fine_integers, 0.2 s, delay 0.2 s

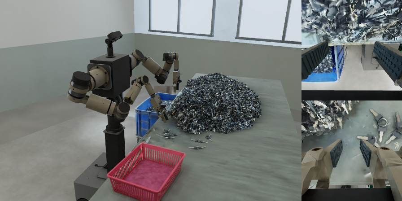R 467 -124 66, 47 5 -88, -2 -100 -7, 33. L 389 445 87, 3 -2 -100, -3 -100 2, 76. Camera 941 -1742 820, -32 88 -34, 94 34 0
46740,-12351,6571,-29874,561,-7489,3282,38950,44512,8743,31229,-396,480,7560

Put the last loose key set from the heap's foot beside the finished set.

42468,-3545,6763,-28813,2103,-7461,3368,38950,44512,8743,31229,-396,480,7560
